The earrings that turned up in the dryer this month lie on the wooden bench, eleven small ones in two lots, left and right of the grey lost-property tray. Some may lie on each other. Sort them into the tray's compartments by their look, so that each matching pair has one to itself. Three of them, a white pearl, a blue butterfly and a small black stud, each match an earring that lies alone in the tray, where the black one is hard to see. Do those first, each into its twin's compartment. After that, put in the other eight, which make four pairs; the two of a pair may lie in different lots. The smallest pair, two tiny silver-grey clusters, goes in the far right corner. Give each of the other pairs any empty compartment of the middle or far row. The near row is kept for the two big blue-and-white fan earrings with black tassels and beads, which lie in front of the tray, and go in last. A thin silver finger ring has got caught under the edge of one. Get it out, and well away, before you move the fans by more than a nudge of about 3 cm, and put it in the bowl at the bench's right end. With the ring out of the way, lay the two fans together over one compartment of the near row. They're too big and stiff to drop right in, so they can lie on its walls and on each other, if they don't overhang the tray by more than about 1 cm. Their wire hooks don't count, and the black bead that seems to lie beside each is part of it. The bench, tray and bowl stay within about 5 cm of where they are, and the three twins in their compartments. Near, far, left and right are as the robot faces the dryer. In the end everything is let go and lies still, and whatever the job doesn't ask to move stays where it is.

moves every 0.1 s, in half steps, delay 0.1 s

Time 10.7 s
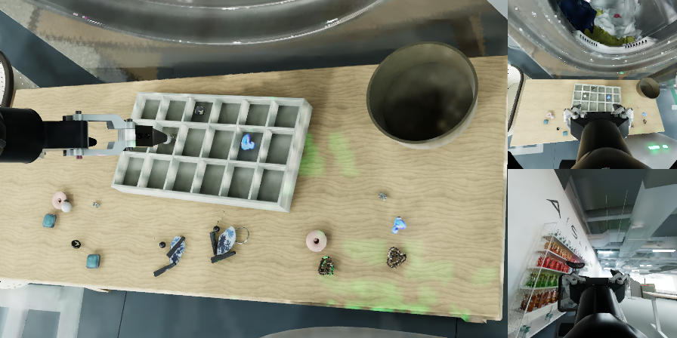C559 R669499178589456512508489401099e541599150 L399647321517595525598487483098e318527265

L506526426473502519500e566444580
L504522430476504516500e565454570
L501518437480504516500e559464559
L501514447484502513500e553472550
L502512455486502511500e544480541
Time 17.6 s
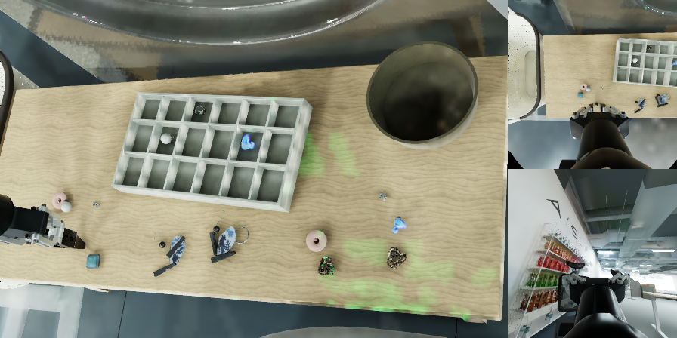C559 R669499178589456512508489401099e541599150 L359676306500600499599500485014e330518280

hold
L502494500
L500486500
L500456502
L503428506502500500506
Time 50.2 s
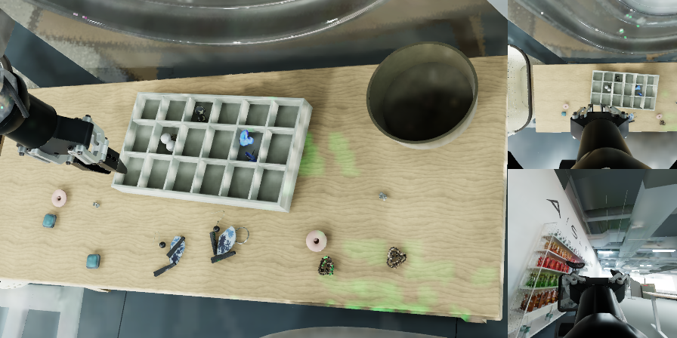C559 R669499178589456512508489401099e541599150 L379666321500600496599499484022e320543274

L455482520510522500500
L479472534510514500500
L487486518506510499500e509464503
L482500503504512499500e509470505
L478502502502512502500
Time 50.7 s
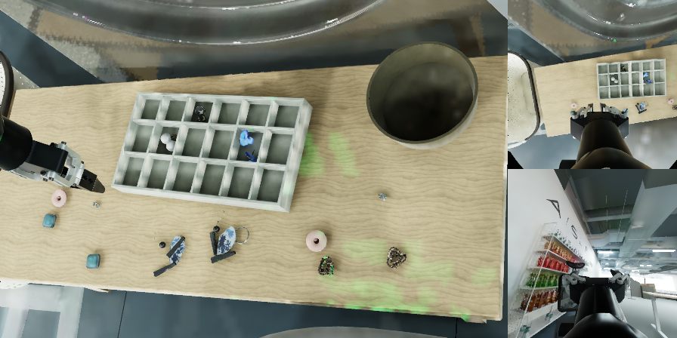C559 R669499178589456512508489401099e541599150 L371667319500600498595499470022e322530274

L485500507504510501500
L486502502502506500500
L489506494500504498500e519468515
L487504498502504500500e529456526
L483496509503510504500
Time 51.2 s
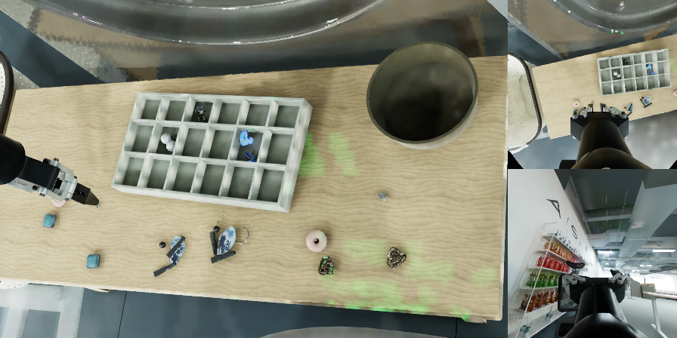C559 R669499178589456512508489401099e541599150 L367670317501600498593498464022e323527275

L492494512502508502500
L492500503e516480511
Le514482512
L499496506
L501494508
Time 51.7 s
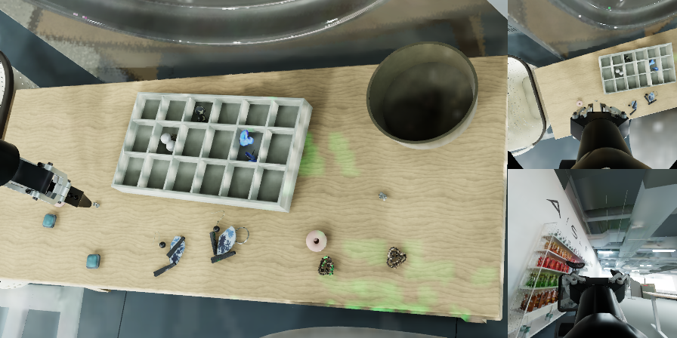C559 R669499178589456512508489401099e541599150 L365670318500600498592499460022e327522278

L501496506
L501498504
hold
hold
hold
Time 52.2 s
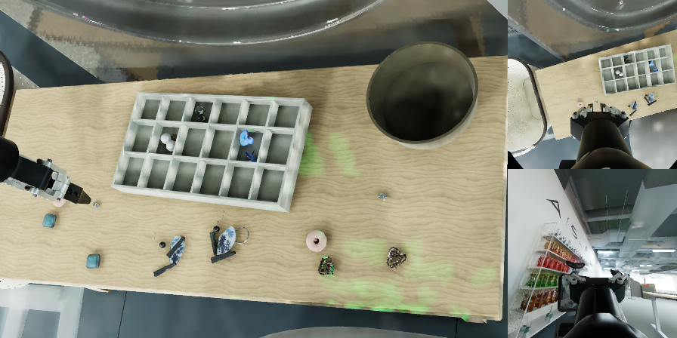C559 R669499178589456512508489401099e541599150 L365669318500600499592500460022e328522279

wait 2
L500518500
L502534500
L499538494e538494546
L498534488e545486549
L493520493
L497514496
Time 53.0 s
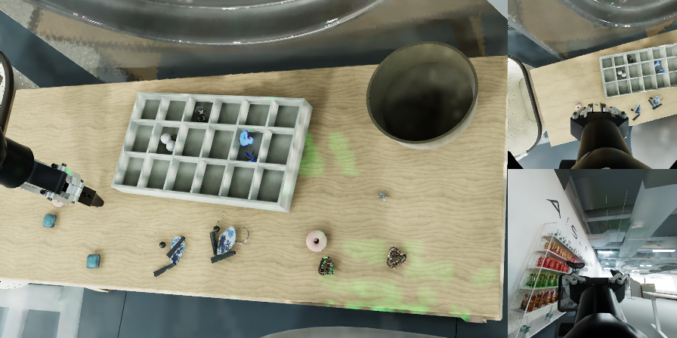C559 R669499178589456512508489401099e541599150 L366675319500600499592499461022e333521285

L497510494e526490524
L499508496e531484525
L496504499500504502484
L496504499500502502484
L497504496498500500489e518492513
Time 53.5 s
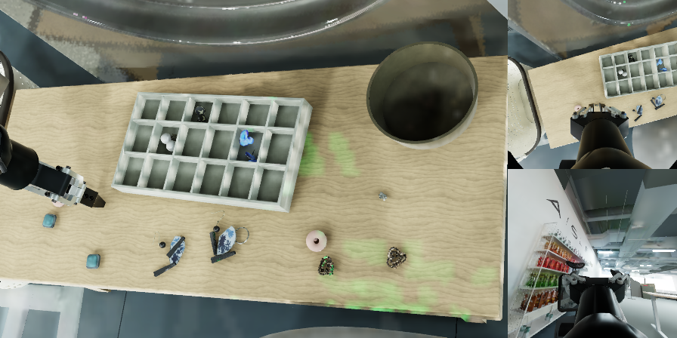C559 R669499178589456512508489401099e541599150 L366677319500600500592499460018e337520289

L499504496e523490516
L499494496
L499486496
L502456498
L504430501e516434477
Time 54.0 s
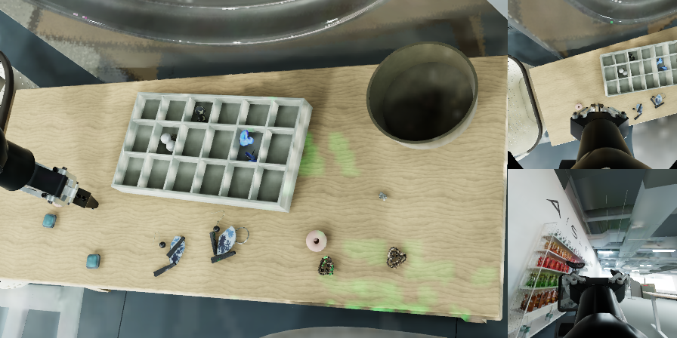C559 R669499178589456512508489401099e541599150 L364675318500600498592499460009e340517290

L508446511e518448485
L505472517504504501500
L503492506
hold
hold
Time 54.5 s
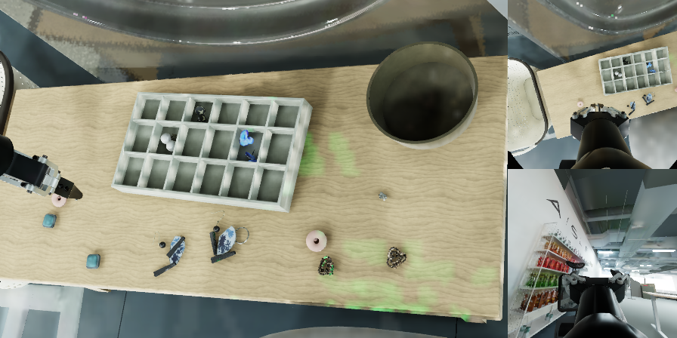C559 R669499178589456512508489401099e541599150 L365667319500600499592499460009e342509288

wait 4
L528492507504500499500
L555484513506502499500
L551486512
L549492512e541488527
L561496514502502500500e553490536
L574496516504506501500
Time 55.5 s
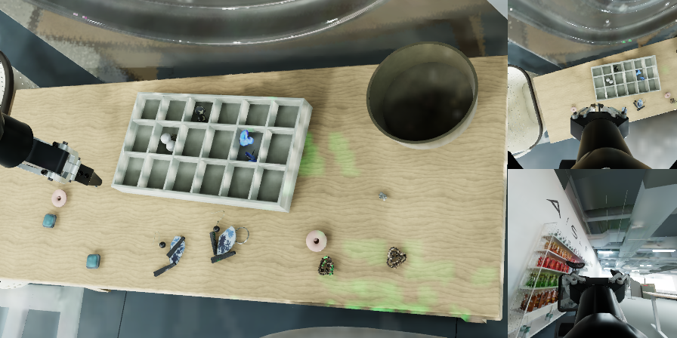C559 R669499178589456512508489401099e541599150 L376664322501600502592500460009e346507291

L547502504
L549504504
L563504510502502500500
L576504517504506499500
L548506506
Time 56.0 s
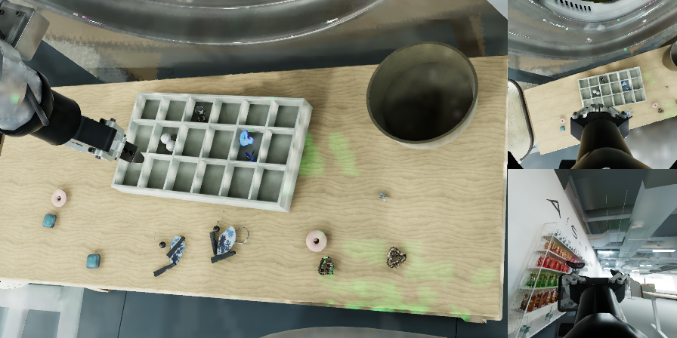C559 R669499178589456512508489401099e541599150 L391664326501600505591502458009e356507297

L550506506
L561504514502502500500
L576502517
L548504508
L550504510502502500500
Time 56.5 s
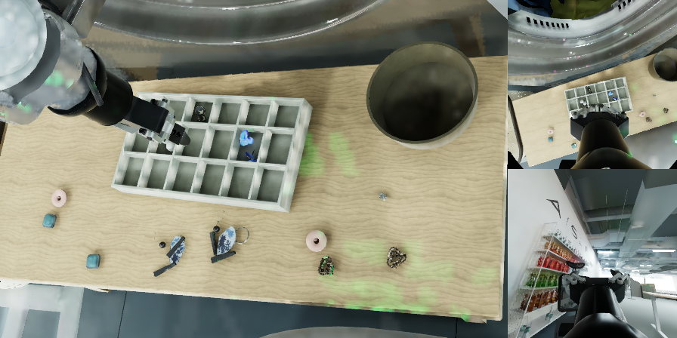C559 R669499178589456512508489401099e541599150 L405664328501600507590502456009e365509303

L561504514504502499500
L578504517
L550506510
L550510510502504502500e521524519
L552512509504502501500e517532519
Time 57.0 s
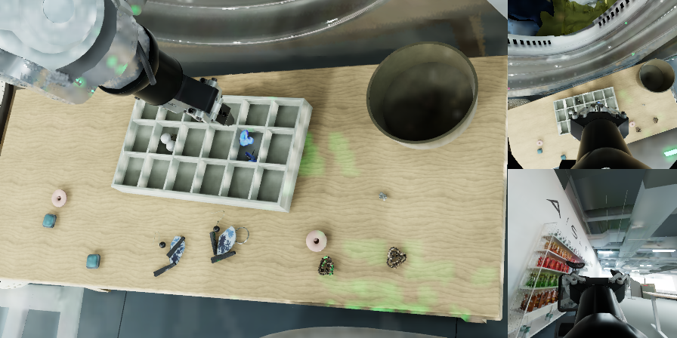C559 R669499178589456512508489401099e541599150 L418664332501600509589503455009e373511307

L560514506
L533514501500502498500
L529512503
L529512505502502500500
L532512507504502499500e500530512
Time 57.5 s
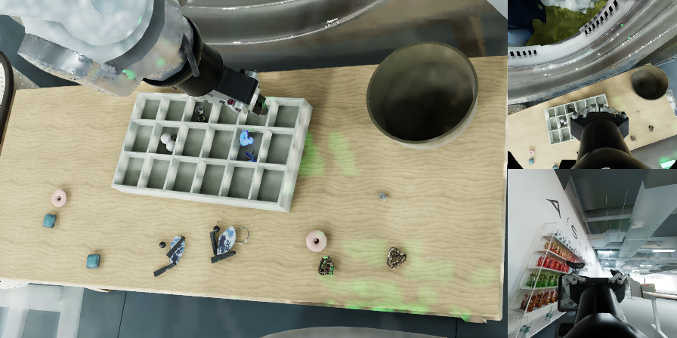C559 R669499178589456512508489401099e541599150 L428666334502599512588504453009e377516310

L520510501e487530508
L507516495
L500520498
L502520500
L504518497e487528506
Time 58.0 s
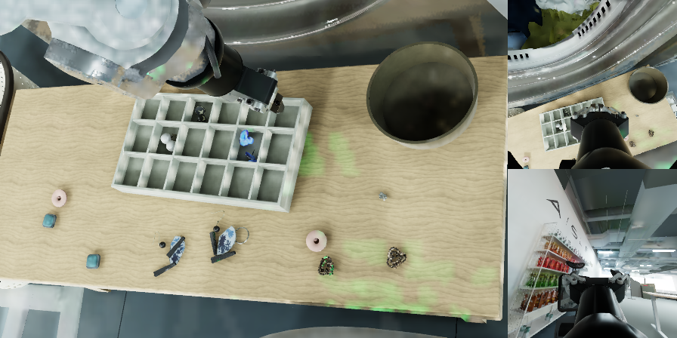C559 R669499178589456512508489401099e541599150 L431668335502599513588505452009e377520312

L504518497e485528505
L501518496
L498512498498500500506
L502506500500500500506
L502502502
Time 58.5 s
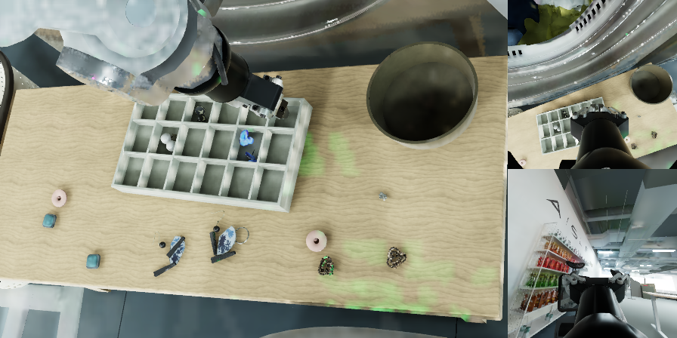C559 R669499178589456512508489401099e541599150 L431671335501599513588505452011e376524313

hold
L504502497
L504502497
hold
hold
hold
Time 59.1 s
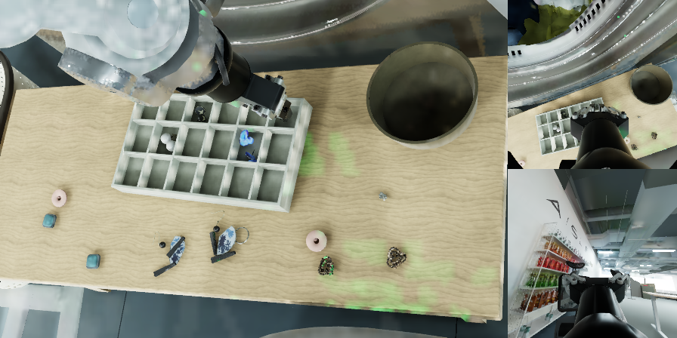C559 R669499178589456512508489401099e541599150 L431672335502599513588505452013e376524312

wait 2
L500482500
L500464500
L518450485496502499508
L535444470494504499508e494474491
L550464459494506501506e510492500
L553486452494506501500
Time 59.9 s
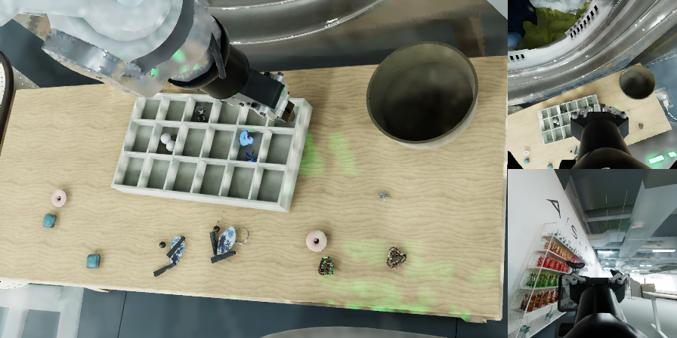C559 R669499178589456512508489401099e541599150 L436663330501600509587503451020e376520311

L546502448494506501500
L546510446492506501500
L547514445492506501500e521542517
L545516452494506501500e511552516
L526516463494502501500
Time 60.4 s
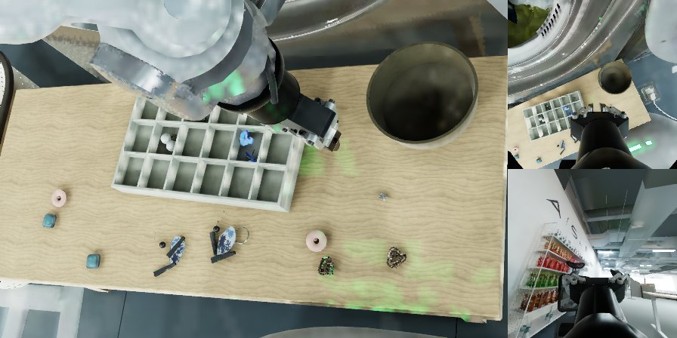C559 R669499178589456512508489401099e541599150 L448663319501600505585502447021e382524314

L517520469494500501500
L520516476496502501500e499542508
L520516476e493550509
L516518477
L509516482496500501500
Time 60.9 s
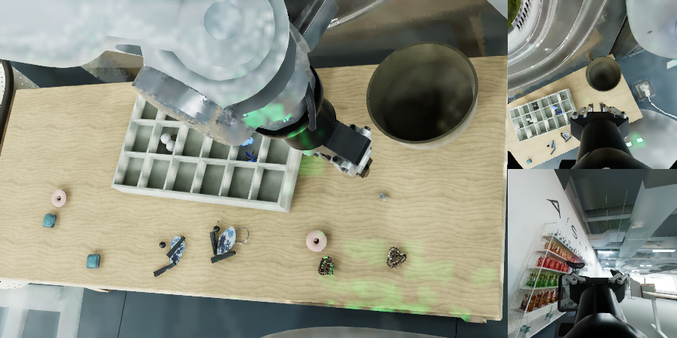C559 R669499178589456512508489401099e541599150 L453666312500600502584501446021e383533316

L510510488e492534503
L510508490498502500500e486540502
L508512485
L504512487
L507508493498500500500
